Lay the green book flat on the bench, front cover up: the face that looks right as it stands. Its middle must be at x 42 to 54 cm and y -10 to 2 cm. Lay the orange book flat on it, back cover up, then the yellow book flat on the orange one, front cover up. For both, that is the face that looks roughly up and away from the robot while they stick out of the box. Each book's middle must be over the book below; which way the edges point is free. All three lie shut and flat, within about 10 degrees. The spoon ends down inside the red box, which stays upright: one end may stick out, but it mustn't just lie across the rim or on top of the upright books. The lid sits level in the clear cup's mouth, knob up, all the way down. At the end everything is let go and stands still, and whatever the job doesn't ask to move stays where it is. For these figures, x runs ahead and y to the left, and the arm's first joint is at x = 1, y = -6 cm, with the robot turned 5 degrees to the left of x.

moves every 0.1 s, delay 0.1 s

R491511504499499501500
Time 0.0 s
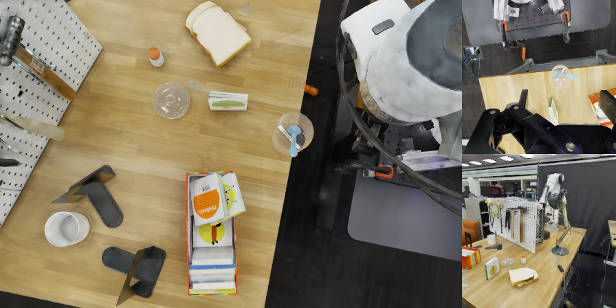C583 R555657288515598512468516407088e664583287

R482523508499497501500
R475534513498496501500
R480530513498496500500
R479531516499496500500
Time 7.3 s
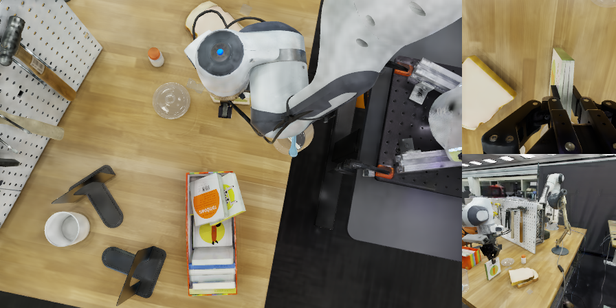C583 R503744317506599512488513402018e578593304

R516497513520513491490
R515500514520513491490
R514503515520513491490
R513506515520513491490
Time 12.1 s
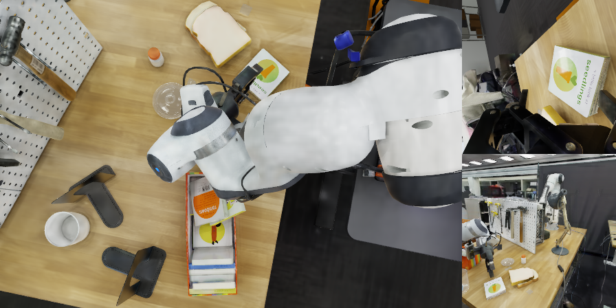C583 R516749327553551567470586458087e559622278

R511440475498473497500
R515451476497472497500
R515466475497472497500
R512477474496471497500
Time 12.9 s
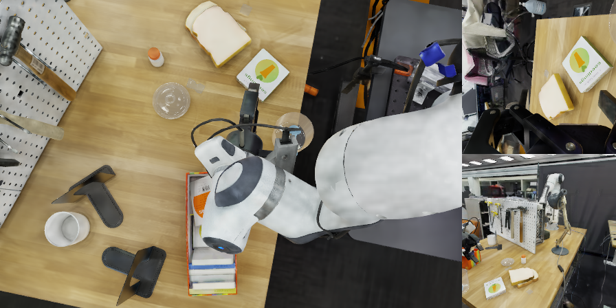C583 R516729310517548586502587451087e577601271

R506485470495471497500
R506484470495471497500
R506485469495470497500
R507485469495470497500
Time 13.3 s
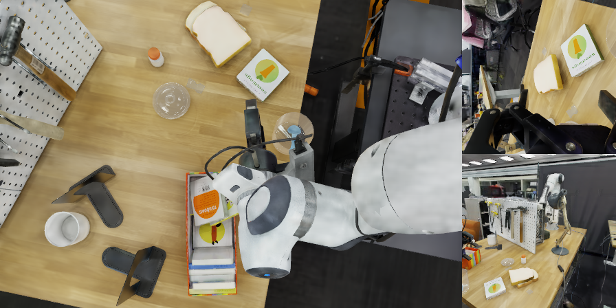C583 R515725301495549587519586453087e584595270

R507485469495470496500
R508485468495470496500
R508486467495470496500
R508486467495470496500
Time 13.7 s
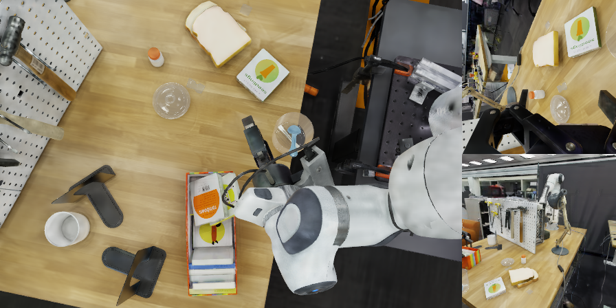C583 R514722292473551582535585459087e591590272

R509488466495470495500
R510490465495471495500
R511494462496471495500
R512498460496470495500
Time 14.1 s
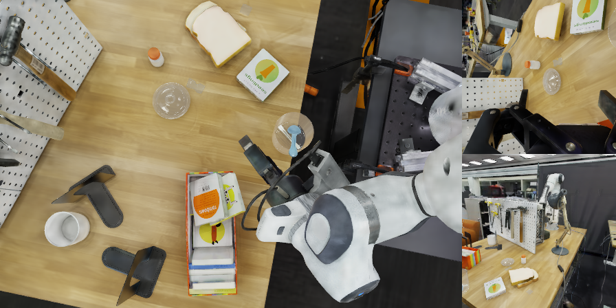C583 R513720282454553571548582469087e597585275

R514505456496471495500
R516512454496471495500
R515511465497478496500
R515514465497479496500
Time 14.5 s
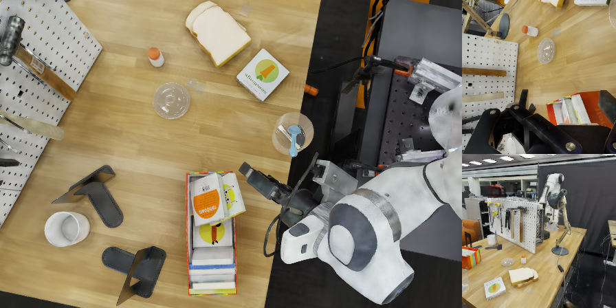C583 R513721270439556556558580483087e600584276

R515517462496479496500
R514518465496481497500
R511523466496483497500
R508527468496484497500
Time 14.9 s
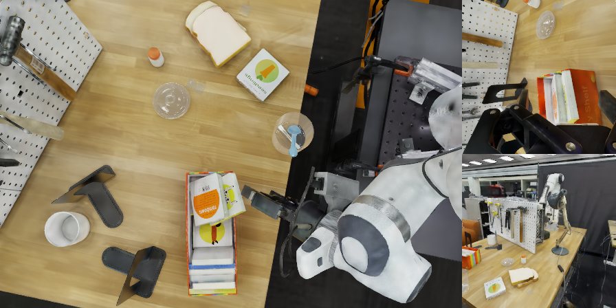C583 R514724260431558543562578495087e600584274

R505529470496485496500
R503525475495489497500
R499522482495493497500
R496519488495496498500
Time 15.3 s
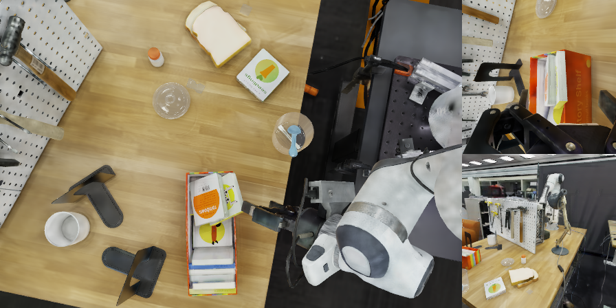C583 R514729254427559534564577503087e597586272

R495518492495497498500
R495517495495498498500
R496517497496499497500
R497516497495499497500
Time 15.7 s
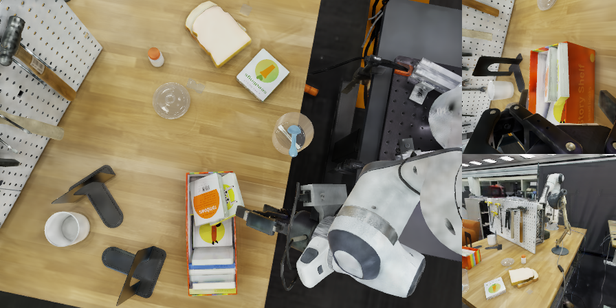C583 R511732252426559533563577504087e595589270

R498515496495499497500
R498515497495499497500
R500514497495499497500
R503512497495499497500
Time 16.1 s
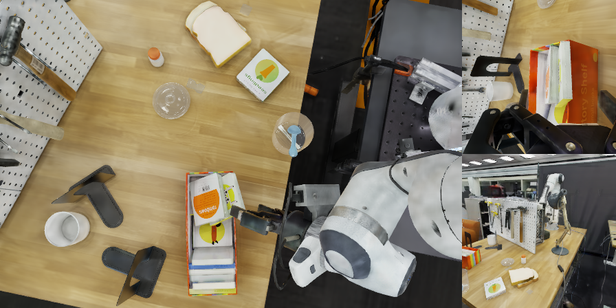C583 R508734253426559533564577504087e592590268

R505510497495499497500
R506509497495498498500
R507508497495498498500
R507508497495499498500
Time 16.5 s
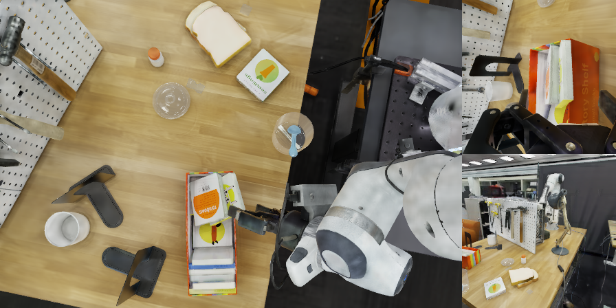C583 R507735252426559532564577504087e591591268

R507507499497500498500
R506504500
R504502500
R503500500
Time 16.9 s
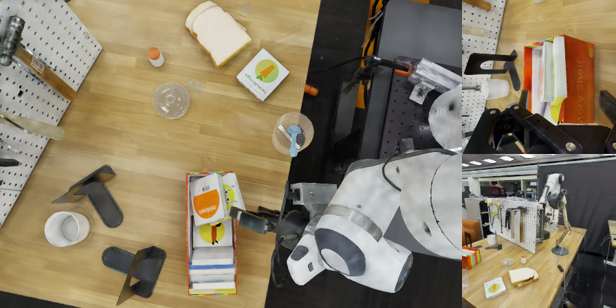C583 R508737252427561530565576502087e591591268

R503499501
R502499501
R501499500
R501498500
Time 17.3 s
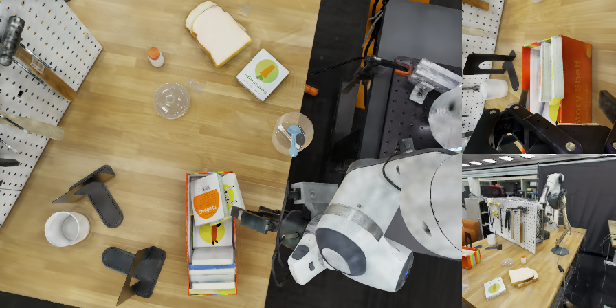C583 R509737252427562530565576502087e591591268

R500498500
R500498500
R500498500
R500498500
R500498500
R493501503501499500460
R487504506501499501460
R487504505501499501460
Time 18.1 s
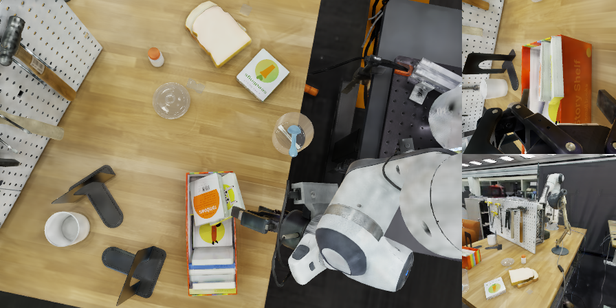C583 R509737252427562530565576503080e591591268

R490505503501500501460
R492505499501500500460
R494505497501500500460
R494505497501500500460
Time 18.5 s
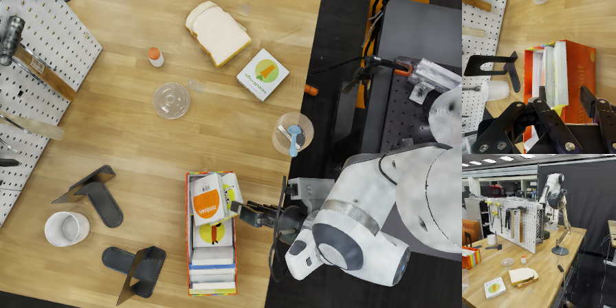C583 R507737254427561530565576503042e590592269

R494505497501500500462
R495505497501500500471
R496505498501500500481
R506494499501500500487
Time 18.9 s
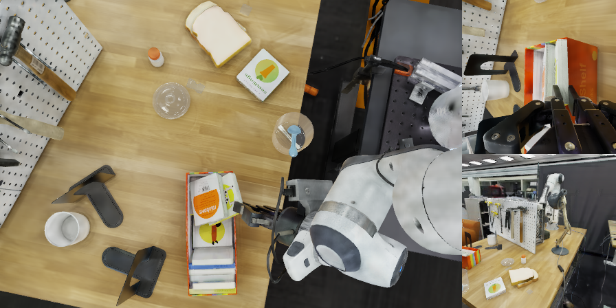C583 R506738253427561530565576503013e589592269

R515483500501500500487
R516470500501500500487
R517459501
R508452502
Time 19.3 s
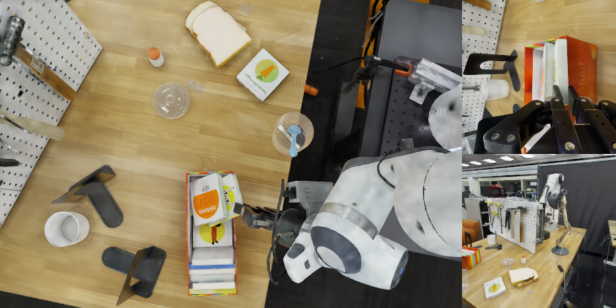C583 R507737252427561530565576503013e590592269

R499451504
R491458505
R486466507
R491477508
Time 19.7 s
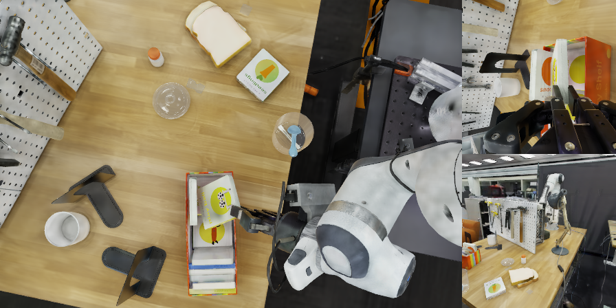C583 R504726251426559530563577504013e595587273

R496485506
R508497505
R517506504
R518507504
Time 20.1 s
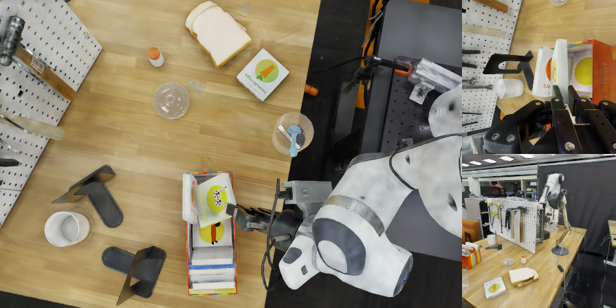C583 R503725252426560530564577504013e596586274

R516515503
R512519502
R509522501
R506520500
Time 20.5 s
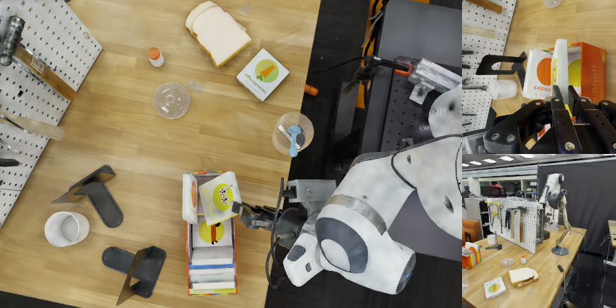C583 R506728253427562531566575505013e595587273

R503517499
R500513497
R498511496498500503490
R497510496498500503490
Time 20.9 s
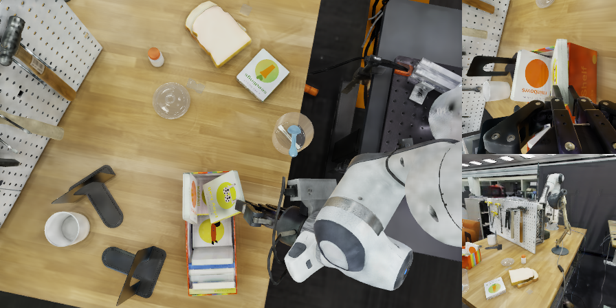C583 R507733254428562531566575505013e592589271

R497511496
R497511497
R498508497
R499505497
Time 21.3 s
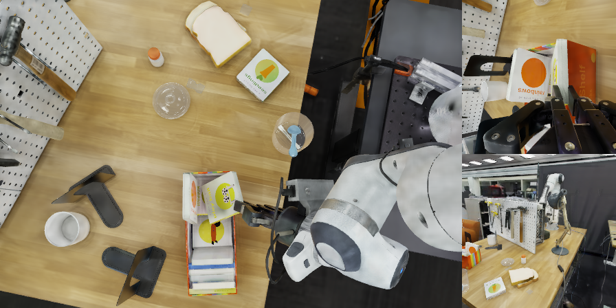C583 R507736254428562531566575504013e590591270

R499502497
R500500497
R500500498
hold
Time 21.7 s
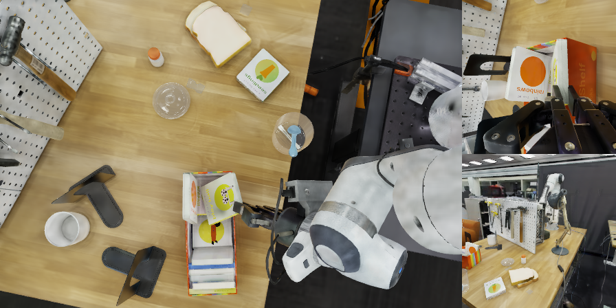C583 R506737253427561530565576504013e589592269

hold
hold
hold
hold
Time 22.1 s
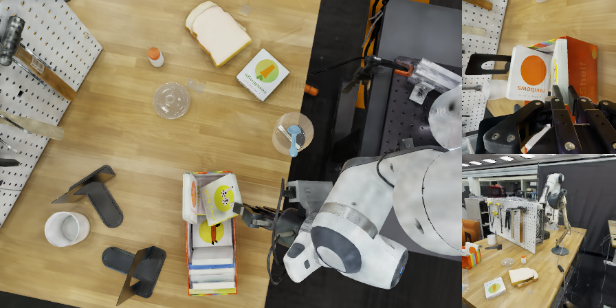C583 R506737253426561530564577503013e589592269

R501500501500500499540
R501500501500500499540
R501500500500500499540
R501500500500500499540
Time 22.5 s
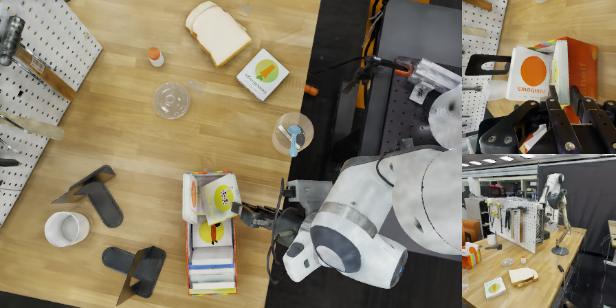C583 R506737253426561530564577503026e589592269

R501500500500500499540
R501500500501500499540
R501500500501500499539
R501500500501500499530
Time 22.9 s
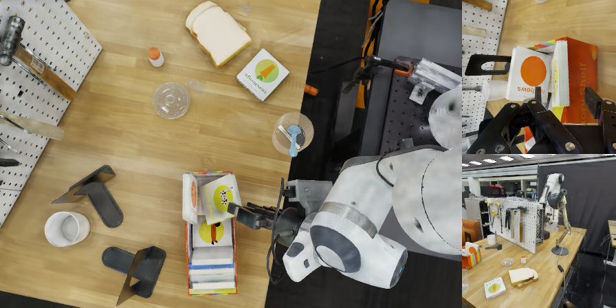C583 R506737253426561530564577503061e589592269

R501500500501500499522
R501500500501500499513
hold
hold
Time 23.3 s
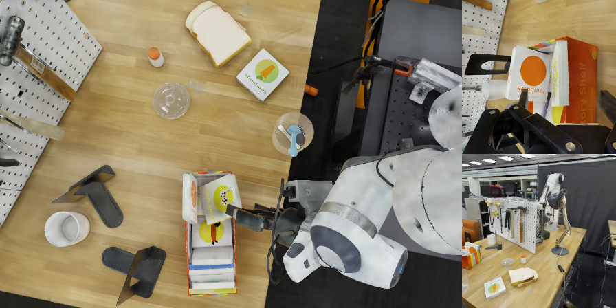C583 R506737253426561530564576503088e589592269

hold
hold
hold
hold
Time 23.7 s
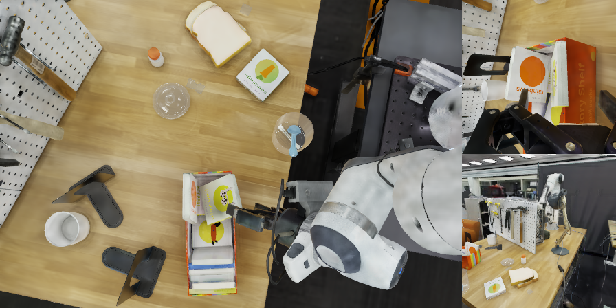C583 R507737253427561531565576504088e589592269

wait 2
R506490497499499498500
R512481495499499495500
R503476499498499488500
R494474506497498483500
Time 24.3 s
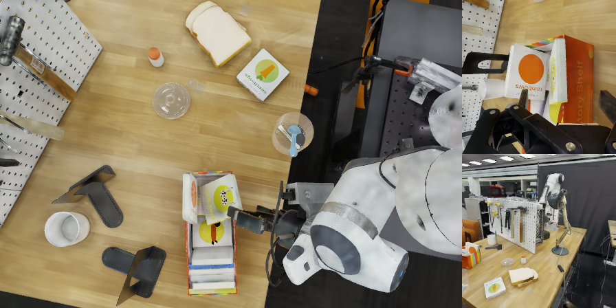C583 R508736251429564530568573504088e590591270

R484474514496498479500
R476477519496498478500
R474480518496497478500
R474484515497496478500
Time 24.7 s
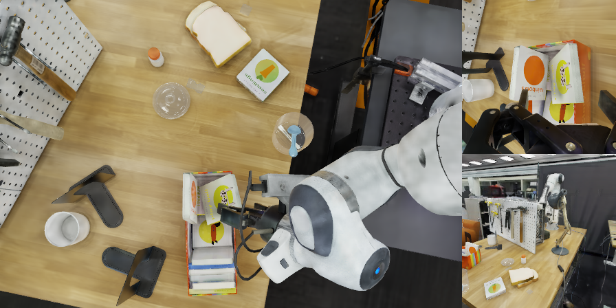C583 R503729254445579527582557502088e592587278

R475489512496496478500
R476493510496496477500
R476499507494495477500
R475506506492495477500
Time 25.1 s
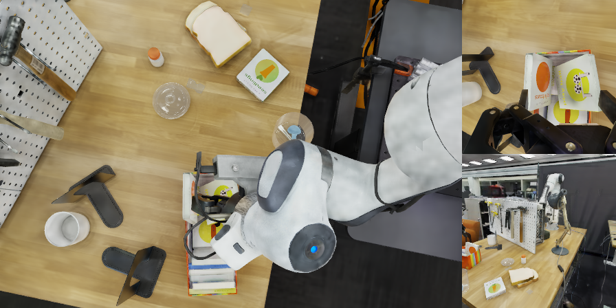C583 R495724258464591521593537501088e590586284

R475516504491496479500
R478523501492497481500
R481526498493498483500
R488523496495499488500
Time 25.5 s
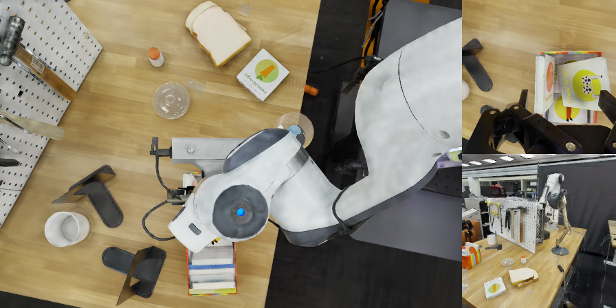C583 R488724260481598511598518503088e585589289

R490520495496499490500
R493518496496499491500
R495516497497499491500
R495515498497500491500
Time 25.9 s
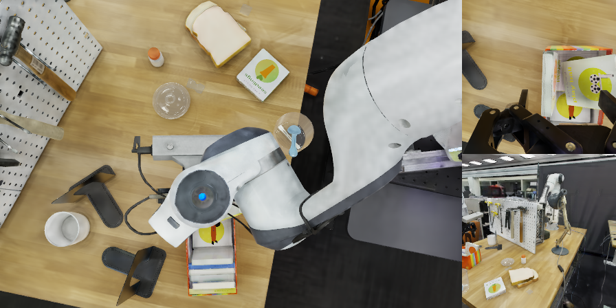C583 R484728259489599505599511503088e578593291

R495515499497500491500
R495515498497500491500
R495515499497500491500
R498514499498500493500
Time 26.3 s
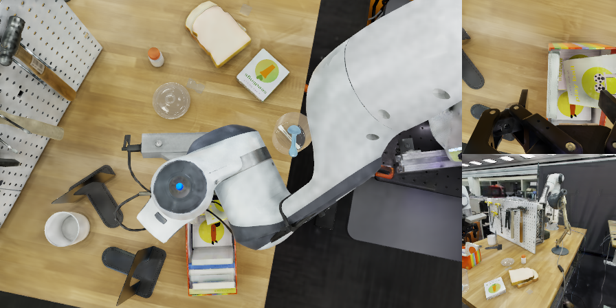C583 R482729259495600501600505504088e575596293

R500512499499500495500
R503511499500500496500
R505509498500501496500
R505508499501501496500
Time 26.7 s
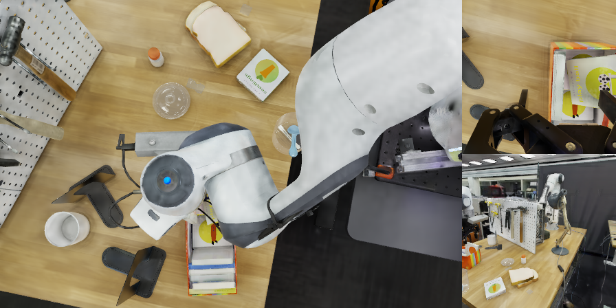C583 R480730259497600500600503504088e573598294

R505508499501501496500
R503507500501501497500
R502506500
R501504500
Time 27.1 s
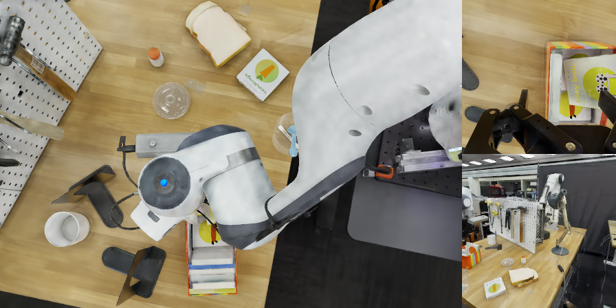C583 R481732258499600500600501504088e572599294

hold
hold
hold
hold
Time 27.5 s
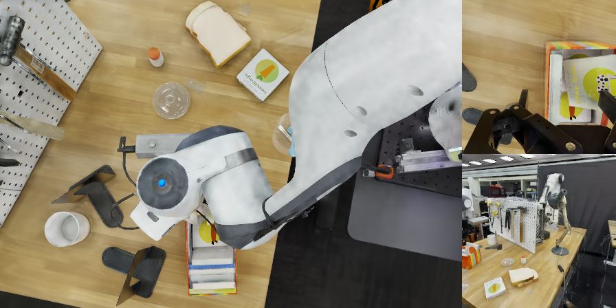C583 R481733258500600500600500504088e571600294

hold
hold
hold
hold
hold
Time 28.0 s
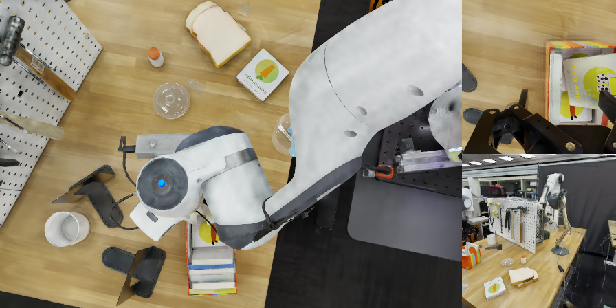C583 R481733258500600500600500503088e571600294

hold
R499509502500499500460
R499519503500499500460
R498519503500499500460
R497517503500500501460
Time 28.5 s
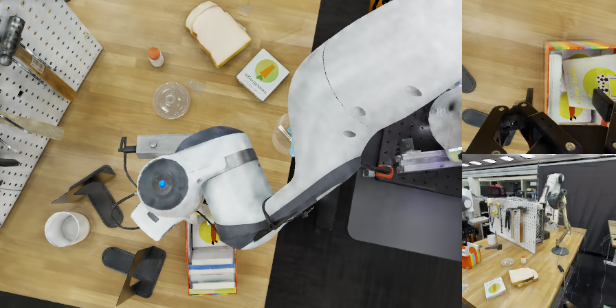C583 R482734258501600500600499503070e571600294

R495511502500500502460
R493506501500500502460
R493504501500500502460
R493504500499500502462
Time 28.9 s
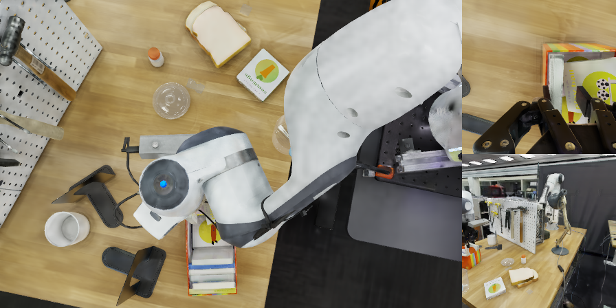C583 R482737259502600501600498504034e570601294

R494504500499500502471
R496504500500500501480
R503483498503506502485
R509461496507512503485
